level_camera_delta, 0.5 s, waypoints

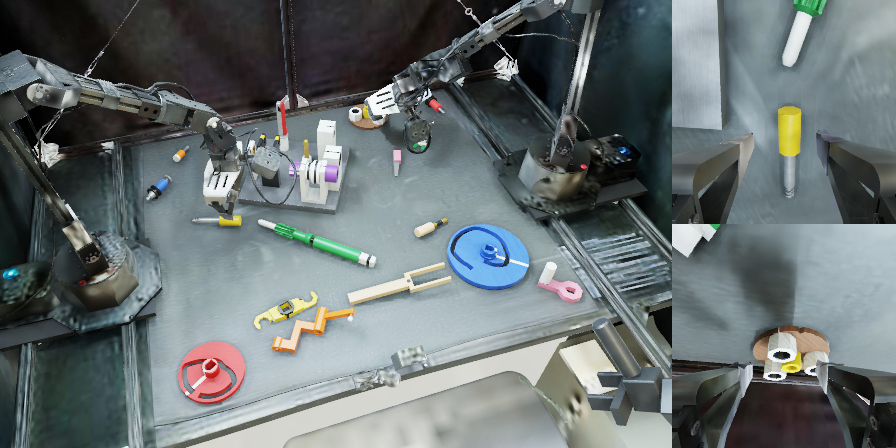R 110 809 1097, -26 81 53, -89 1 -45, 56. L -216 813 783, 8 100 -1, -9 0 -100, 46. Camera 864, 0 74 67, 100 0 0

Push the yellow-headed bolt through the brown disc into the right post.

R501504500499501500501 L502536499501500500501
